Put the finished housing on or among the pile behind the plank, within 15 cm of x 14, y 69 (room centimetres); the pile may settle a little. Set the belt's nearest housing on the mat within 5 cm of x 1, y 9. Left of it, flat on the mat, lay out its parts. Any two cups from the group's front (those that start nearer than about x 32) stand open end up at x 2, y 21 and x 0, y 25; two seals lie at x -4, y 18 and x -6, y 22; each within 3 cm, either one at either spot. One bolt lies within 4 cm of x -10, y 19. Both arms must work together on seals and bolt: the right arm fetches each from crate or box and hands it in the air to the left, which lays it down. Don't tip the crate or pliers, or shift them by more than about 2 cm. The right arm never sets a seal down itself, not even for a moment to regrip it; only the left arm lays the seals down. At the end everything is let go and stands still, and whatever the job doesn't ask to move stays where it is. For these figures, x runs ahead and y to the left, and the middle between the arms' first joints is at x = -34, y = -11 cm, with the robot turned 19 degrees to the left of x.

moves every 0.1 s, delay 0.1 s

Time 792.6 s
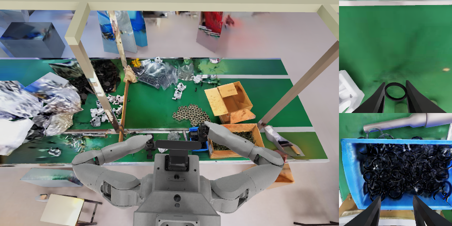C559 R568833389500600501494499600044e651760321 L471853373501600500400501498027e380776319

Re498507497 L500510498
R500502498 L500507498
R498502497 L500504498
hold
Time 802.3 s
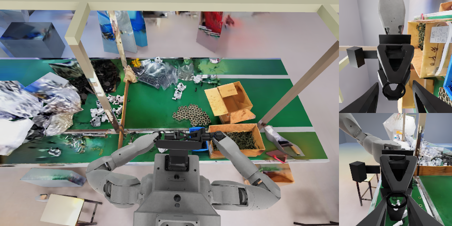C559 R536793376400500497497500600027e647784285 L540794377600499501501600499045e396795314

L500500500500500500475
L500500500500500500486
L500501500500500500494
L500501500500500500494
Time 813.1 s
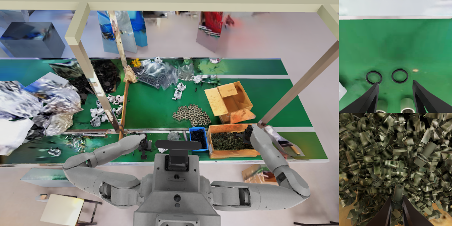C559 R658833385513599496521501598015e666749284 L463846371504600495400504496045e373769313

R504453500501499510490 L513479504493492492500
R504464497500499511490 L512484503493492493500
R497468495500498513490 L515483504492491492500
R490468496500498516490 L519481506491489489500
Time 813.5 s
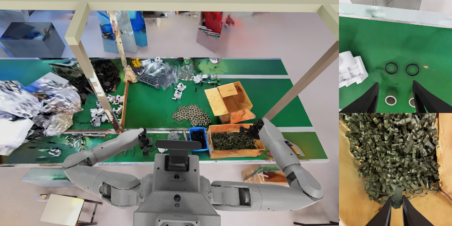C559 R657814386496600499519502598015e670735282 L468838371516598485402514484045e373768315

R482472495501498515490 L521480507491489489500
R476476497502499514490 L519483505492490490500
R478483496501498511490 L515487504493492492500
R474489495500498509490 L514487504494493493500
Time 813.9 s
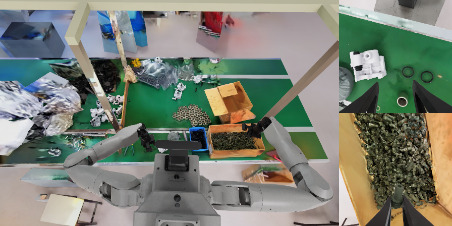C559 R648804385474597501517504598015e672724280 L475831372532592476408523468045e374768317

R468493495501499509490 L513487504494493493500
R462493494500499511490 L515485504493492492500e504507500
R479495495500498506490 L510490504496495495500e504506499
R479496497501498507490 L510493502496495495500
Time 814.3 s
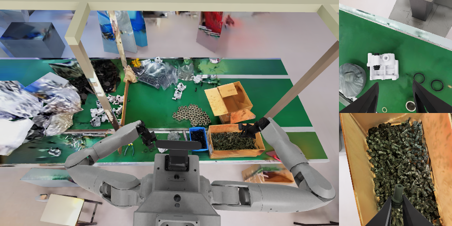C559 R635802384461592501515505599015e672722280 L480825373543586473414529457045e375769318

R470495497501499510490 L513493497493494493500
R462495494500498512490 L515489500492492492500
R476497496501498507490 L509491503496495495500
R476498497501499508490 L510490503496495495500
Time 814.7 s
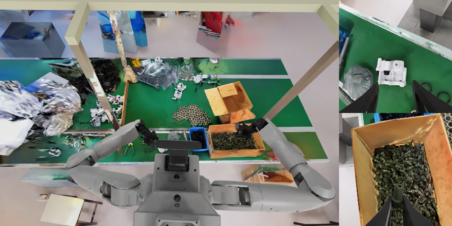C559 R625800383450586501512506599015e672722280 L485822373551580469420531448045e376771318

R470497496501499510490 L513489502494494493500
R462496494501498513490 L516487502492492491500
R474498495500498508490 L510492502495495495500
R475499496500499508490 L509492501495495495500
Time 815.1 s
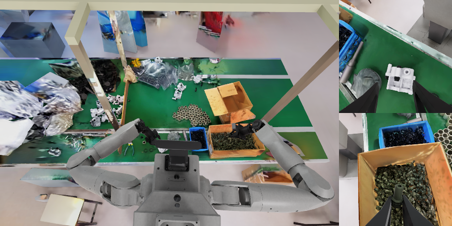C559 R613798382438579502510505599015e672724280 L490818373561572467428533439045e377772318

R469497496501499510490 L512489502494493493500
R462495495501499513490 L515486503493492491500
R474498495500499508490 L509492502496496495500
R475499496500499508490 L510492501495495495500
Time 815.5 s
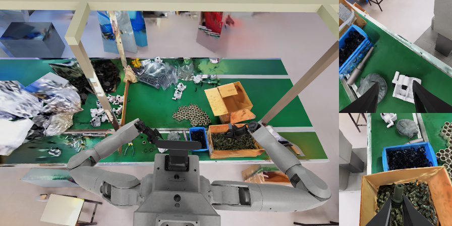C559 R602797381428570502508506599015e671728280 L494814373569565467436534431045e377773317

R469497496501499510490 L513489502493493493500
R462495495501498513490 L515486502492492492500
R473497495501498508490 L509493501496495495500
R474498496501499508490 L510492502496495495500
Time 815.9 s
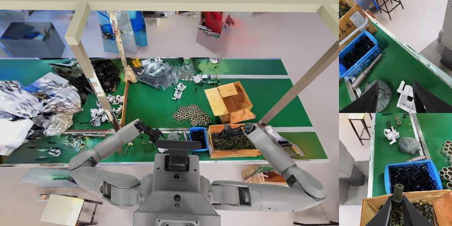C559 R590796380420560502506505600015e670734281 L498810374577556468445532423045e378775316

R469497496501499511490e494529498 L512488502494494493500
R462495496501498513490e491538499 L515485502492493491500
R471501494500499510490 L510491501495496495500
R472503492499498509490 L510492500495495495500
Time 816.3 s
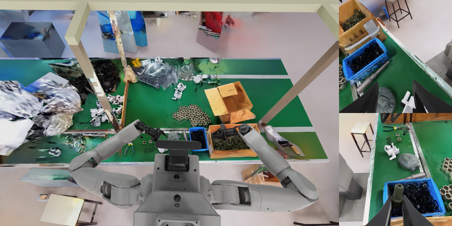C559 R579794379413549502504504600015e668744281 L503806374583547470454530417045e379776315

R470498496500499510490 L513488502494493493500
R462493499502499513490 L515487502493492491500
R472495498501499510490 L511492499495496495500
R473497497501499509490 L511491499495496495500
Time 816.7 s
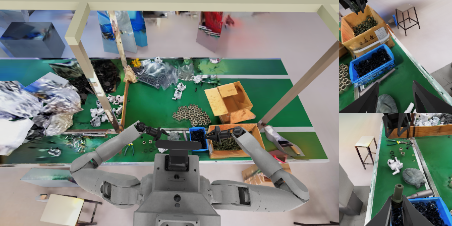C559 R567794378407537501502504600015e664755281 L507803376589538475464527411045e380779314

R470496498501499510490 L513487501494494493500
R462495499502499513490 L515484501493493491500e508513491
R472496499501499510490e484531501 L510491498495496494500e507511493
R473497498501499509490 L512492498495495494500
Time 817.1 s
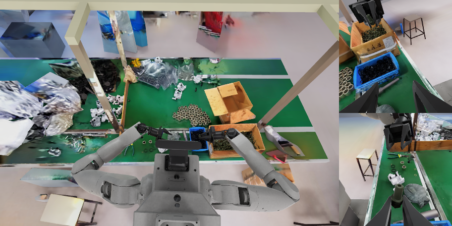C559 R556794377403524500500503600015e659766282 L511798376594528480473522406045e382781312

R470497499501499510490 L513490500493494493500
R463498498501498513490 L516486500492493491500
R459498498501498514490 L519482501491491490500
R461498499501499513490 L522480501489490488500
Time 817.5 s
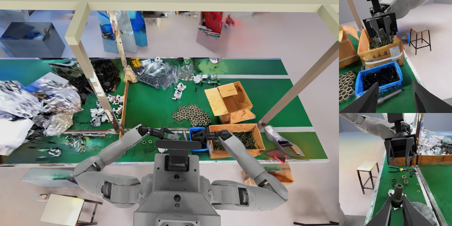C559 R543793376400509498498502600015e651778283 L516794377598518487484515402045e384785309

R478496501501500508490 L523482500489490487500
R493497503501500503490 L523485500490490488500
R503498504 L524489498493494492500
R504499503 L524490499496497496500
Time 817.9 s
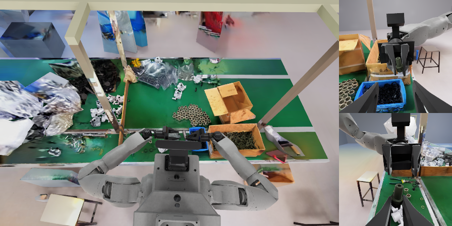C559 R535793376400499497497501600015e644786284 L524788377600502500500502400045e389792306

R502499502 L524492501
R502499501 L522493502e520514506
L519495501e518512505
L512496501
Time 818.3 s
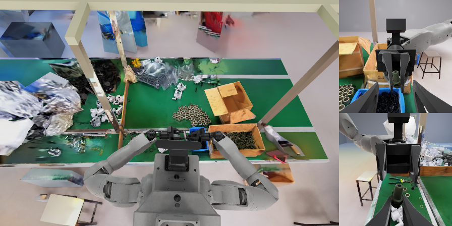C559 R535793376400500497497501600015e645786284 L532787377600500502502499400045e395796306

L508497501
L507499502
L509499502
L510499501
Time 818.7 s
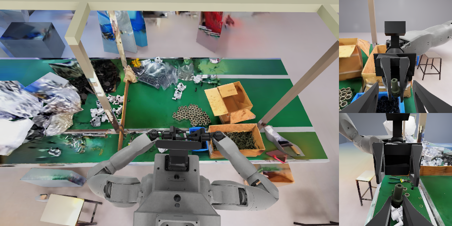C559 R536793376400500497497500600015e645786284 L536786377600499501501499400045e398799307

L509499502
L508499502
L506499502
L504499501
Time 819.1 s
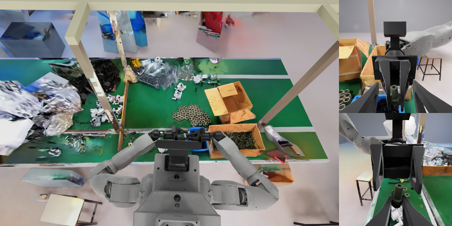C559 R536793376400500497497500600015e645786284 L540785377600499501501499400045e401800308

L501500502
hold
hold
hold
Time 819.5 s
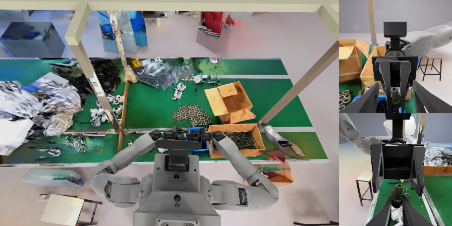C559 R536793376400500497497500600015e645786284 L540785377600499501501499400045e402800309

hold
hold
L500500500500500500460
L500500500500500500460
L500500500500500500469
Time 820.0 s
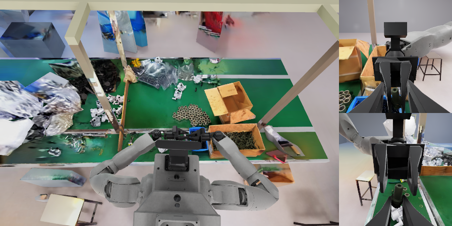C559 R536793376400500497497500600015e645786284 L540785377600499501501499400021e402800309

L500499500500500500490
L500499500500500500492
L500500499500500500492
L500500500500500500492
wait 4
R500501500500500500519
R500500500500500500519
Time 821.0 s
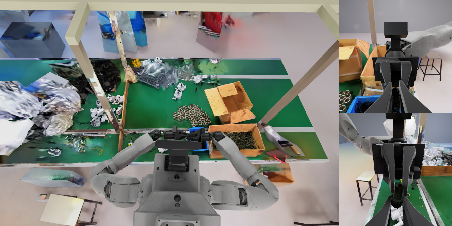C559 R536793376400500497497500600015e645786284 L540785377600499501501499400009e402800309

R499500500500500500516
hold
hold
hold
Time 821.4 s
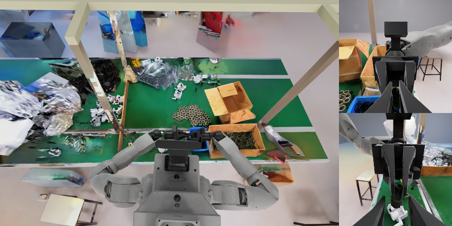C559 R536793376400500497497500600032e645785284 L540785377600499501501499400009e401800309

hold
R510499501 L487502498501501501492
R520497501 L473504496501501502492
R527496502 L464513495503503509492
R527499501 L462521492504505515492
R517502500 L475516493503504512492
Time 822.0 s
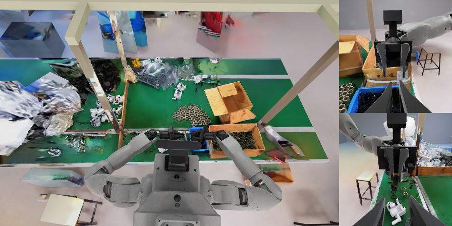C559 R542790377400500497497499600032e648782283 L531789376600507499499502400009e394796307

R517501500 L477514494504504511492
R521498500 L475518490505506514492
R516499500 L480515492504505511492
R509502500 L476515495504504512492
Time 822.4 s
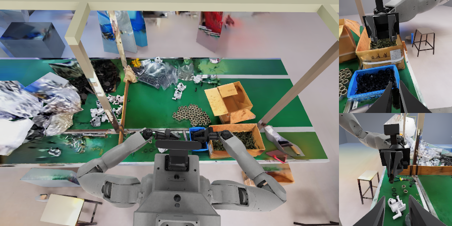C559 R549789377400500497497500600032e651779282 L522796373597523492490508401009e386788308

R502502499 L474518492505505514492
R500502498 L479514493504504511492
R500502498 L476515495504504512492
R499501498 L473519491504506515492
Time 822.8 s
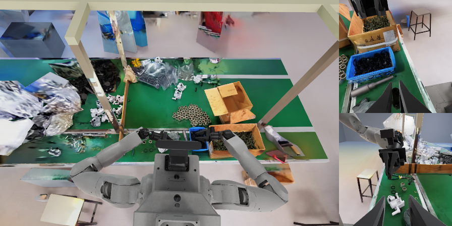C559 R551789377400501498498499600032e652777282 L514802371592539489483512402009e380781308

R499501499 L479514492503505511492e490488497
L477514495504504511492e489488496
L474518493505505514492
L479515490503504511492
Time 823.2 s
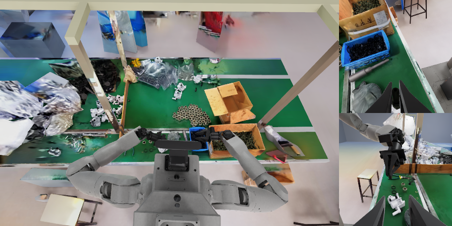C559 R551790377400501497497500600032e652777281 L506808369583554486474516405009e376776308

L477514493504504511492
L473517494505505514492
L479513494504504511492
L478513493504504511492
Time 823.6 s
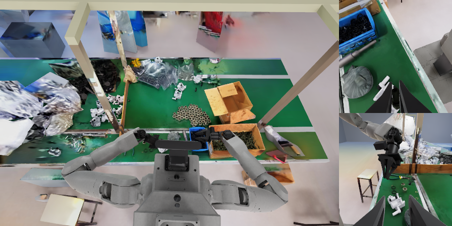C559 R551790377400501497497500600032e652777281 L497815365571568484465516408009e372771308

L473518491505505514492
L479513492503504511492
L477513493503504511492
L473517493505506515492
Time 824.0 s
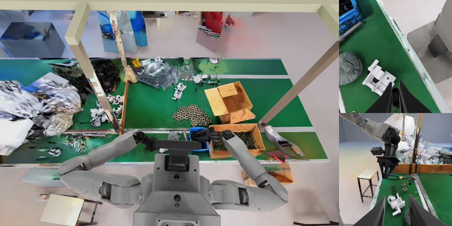C559 R551790377400501497497500600032e652777281 L488821363559579485457516411009e369767307

L479513493503504511492
L479513493503503510492
L474517492505505513492
L477516492504505512492
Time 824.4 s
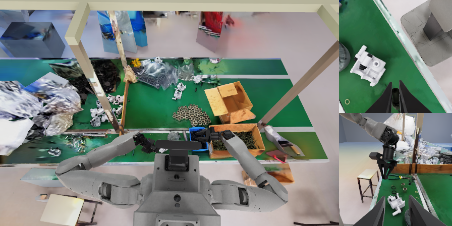C559 R551790377400500497497500600032e652777281 L480827361544589488449514415009e368764306

L479517491503504512492
L476521494505505514492
L482517494503504510492
L488518494502504511492
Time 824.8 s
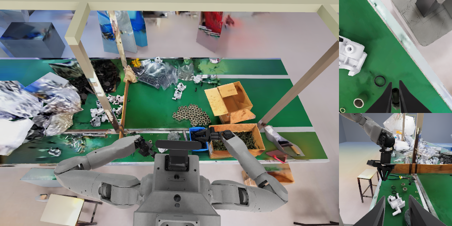C559 R551790377400500497497500600032e652777281 L471836358527596492440510420009e367764306

L489522498505505515492
L495527498506506515492
L503525498503505511492e515524506
L503518501502503508492e513519504
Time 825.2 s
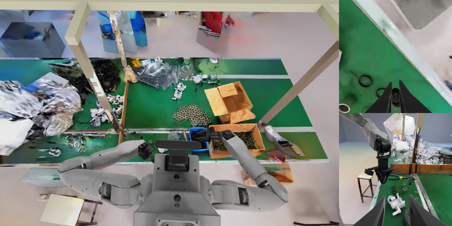C559 R551790377400500497497500600032e652777281 L467843357510599497434504425009e369766307

L503515502502502504492
L501514498
L498514497500501502492
L498509498
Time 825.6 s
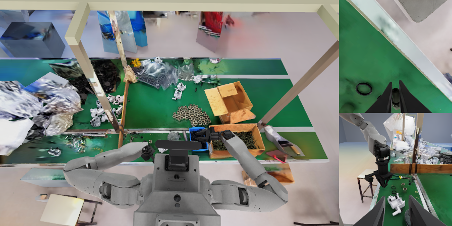C559 R551790377400500497497500600032e652777281 L467850358502600500432501427009e373772308

L501506499
L501507499
L500509498
L500510497
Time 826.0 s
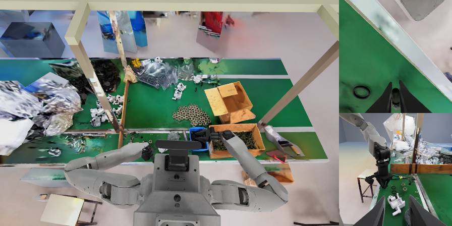C559 R551790377400500497497500600032e652777281 L467852358501600500432501427009e373773308

L500510497
L501507498
L500504499
L500502498
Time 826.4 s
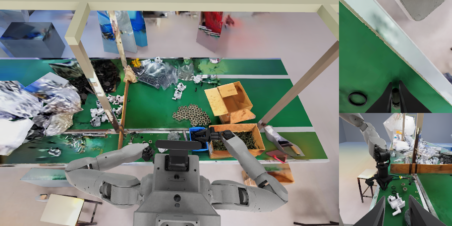C559 R551790377400500497497500600032e652777281 L467855358501600500432501427009e374774308

L500502498
L500502498
L500502498
hold
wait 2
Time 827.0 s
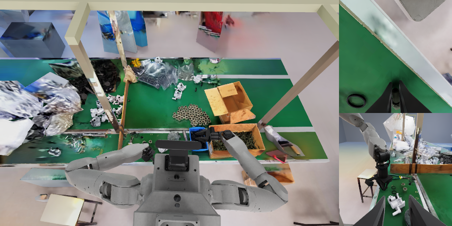C559 R551790377400500497497500600032e652777281 L467855357501600500432500427009e374774308

hold
L500500500500500500522
L500500500500500500522
L500500500500500500518
hold
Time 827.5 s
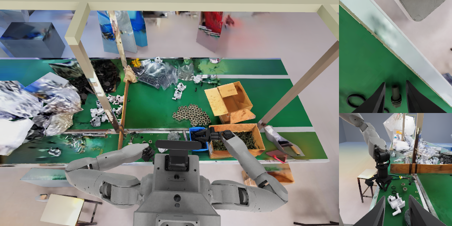C559 R551790377400500497497500600032e652777281 L467855357501600500432500427028e374774308

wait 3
L500488500
L500476500
L500462501
L498452505
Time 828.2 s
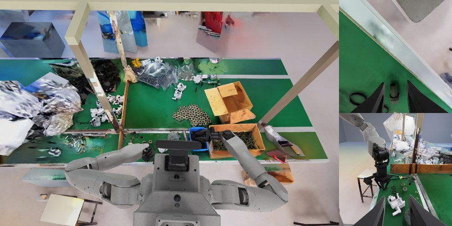C559 R551790377400500497497500600032e652777281 L468851356501600499431500428029e373773308

L497449506
L497450503
L498458501
L498464502
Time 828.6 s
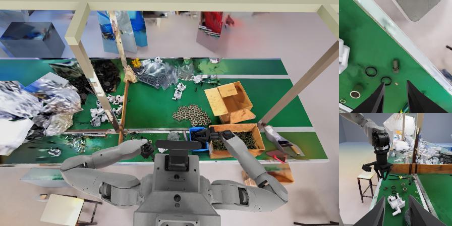C559 R551790377400500497497500600032e652777281 L468833357501600500431500428029e371767310

L498480501
L498491501
L498497500
L498498500
